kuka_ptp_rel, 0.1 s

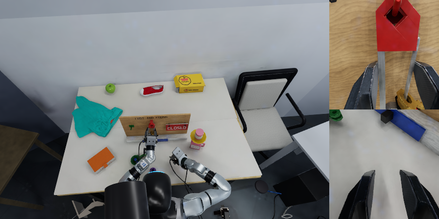R joints -37 -66 40 -26 67 32 -5, 302 -84 65, 58 57 -58, 71 -71 0, 29. L joints -51 21 -39 1 -28 18 49, 429 38 182, 99 -5 11, -4 -99 -16, 38. Camera -82 -23 1177, 55 -2 -84, -5 -100 -1

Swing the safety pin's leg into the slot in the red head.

R: GRIP(30.0)
L: PTP_REL {A1 0.02, A2 0.06, A3 -0.06, A4 -0.06, A5 0.08, A6 0.09, A7 -0.02}
L: GRIP(19.9)
